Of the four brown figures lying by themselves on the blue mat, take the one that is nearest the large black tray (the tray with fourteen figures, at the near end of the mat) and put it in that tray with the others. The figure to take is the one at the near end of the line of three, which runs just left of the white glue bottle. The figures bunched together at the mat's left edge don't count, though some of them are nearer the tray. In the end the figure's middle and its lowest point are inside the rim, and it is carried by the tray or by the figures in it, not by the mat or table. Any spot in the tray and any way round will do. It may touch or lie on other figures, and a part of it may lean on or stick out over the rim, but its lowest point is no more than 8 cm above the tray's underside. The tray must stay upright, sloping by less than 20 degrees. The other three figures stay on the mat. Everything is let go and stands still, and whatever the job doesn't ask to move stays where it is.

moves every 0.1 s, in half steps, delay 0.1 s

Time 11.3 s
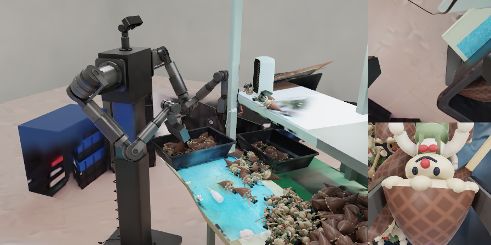C520 R501711711531589532558509419058e436685633 L564700783498600500465499406080e513677809

R498520499e499500488
R498518499e502500488
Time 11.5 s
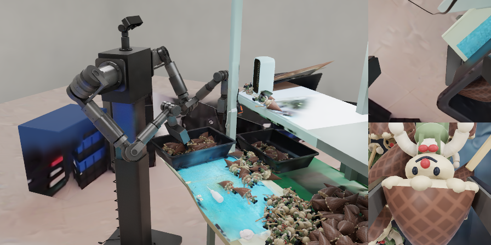C520 R501713711531589532558509419058e435685632 L564700783498600500465499406080e513677809

R502510496499500502514
R501502498499500502510
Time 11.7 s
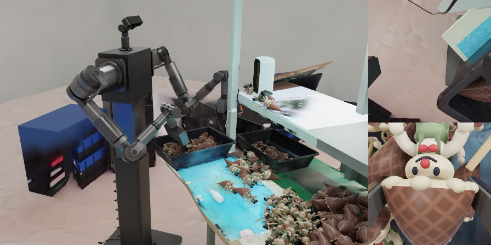C520 R500715711530590532559509420060e435685631 L564700783498600500465499406080e513677809

R500500500500500500505
hold
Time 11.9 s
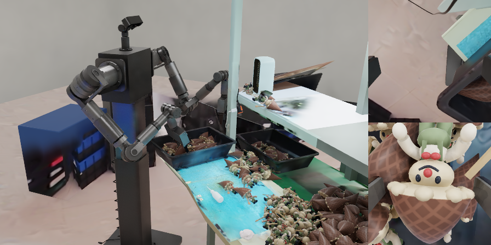C520 R500716711530590532559509420070e435685631 L564700783498600500465499406080e513677809

hold
hold
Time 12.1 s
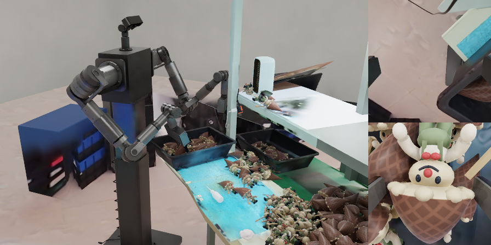C520 R500716711530590532559509420069e435685631 L564700783498600500465499406080e513677809

hold
R499488497
R499476497
R499474497500500500505
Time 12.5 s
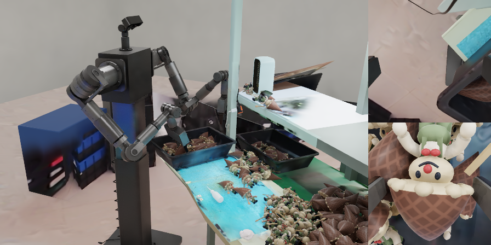C520 R500715711529590532559509419069e436685631 L564700783498600500465499406080e513677809

R499472497501500498505
R498472495501500498508
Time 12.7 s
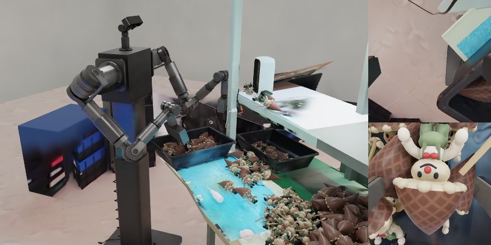C520 R500712710530590532559509419073e437684631 L564700783498600500465499406080e513677809

R498472495500500500507
R500472496
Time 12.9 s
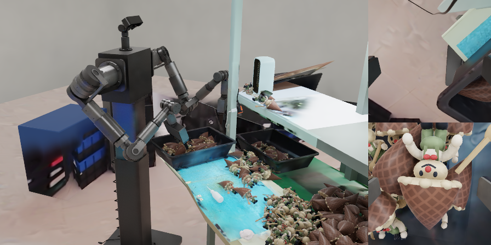C520 R499709709530590532559509419079e438684631 L564700783498600500465499406080e513677809

R499472497
R499472497
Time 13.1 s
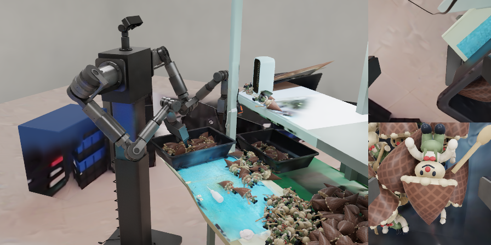C520 R499706709529590532559509419080e439683631 L564700783498600500465499406080e513677809

R499472497e522486493
R501484498e516490491
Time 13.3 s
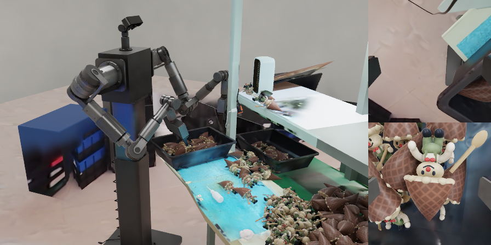C520 R499703709529590532558510419080e441682631 L564700783498600500465499406080e513677809

R504496497
hold
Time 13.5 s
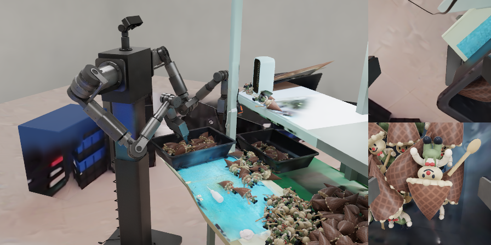C520 R499701709530590533558510419080e442681631 L564700783498600500465499406080e513677809

hold
hold
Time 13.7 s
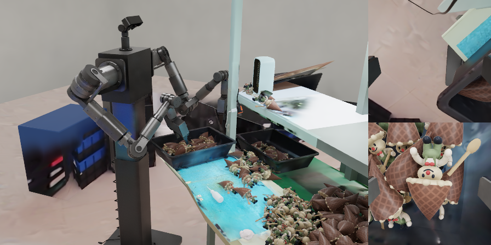C520 R499701709530590532558510419080e442681631 L564700783498600500465499406080e513677809

hold
hold
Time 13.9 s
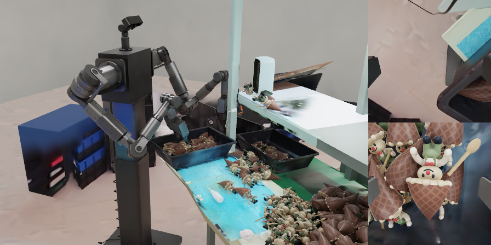C520 R499701709530590532558510419080e442681631 L564700783498600500465499406080e513677809

hold
hold
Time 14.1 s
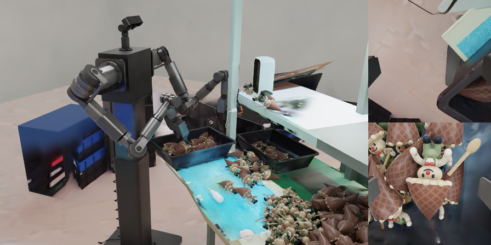C520 R499701709530590532558510419080e442681631 L564700783498600500465499406080e513677809

hold
hold
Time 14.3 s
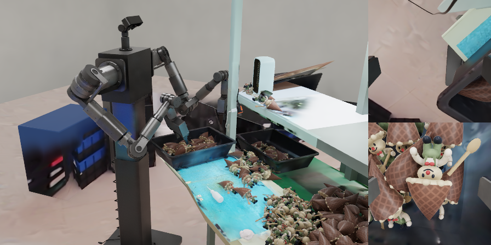C520 R499701709530590532558510419080e442681631 L564700783498600500465499406080e513677809

hold
hold
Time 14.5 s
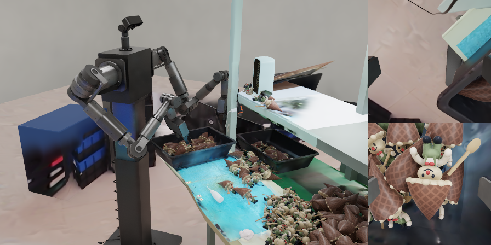C520 R499701709530590532558510419080e442681631 L564700783498600500465499406080e513677809

hold
hold
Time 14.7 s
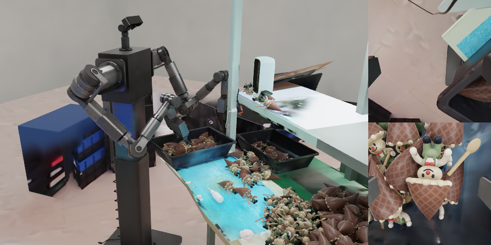C520 R499701709530590532558510419080e442681631 L564700783498600500465499406080e513677809

done
